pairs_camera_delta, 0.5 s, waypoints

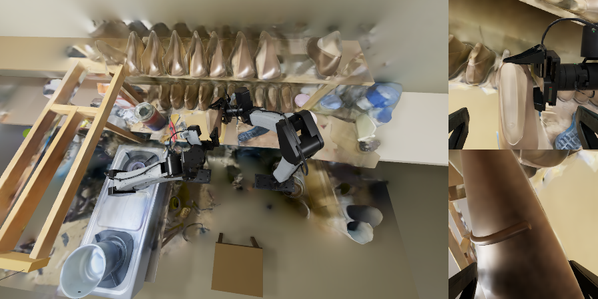R -54 -200 677, -89 -7 45, 35 50 79, 80. L -82 -89 573, 24 -86 45, 92 5 -40, 97. Camera 718, -4 -31 -95

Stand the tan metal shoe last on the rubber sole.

R: position x=+1 y=-19 z=-25 rotation rx=+1.3 ry=-2.5 rz=+3.3 grip=-39 | L: position x=+1 y=+1 z=+4 rotation rx=-0.2 ry=+0.3 rz=+0.2 grip=+1
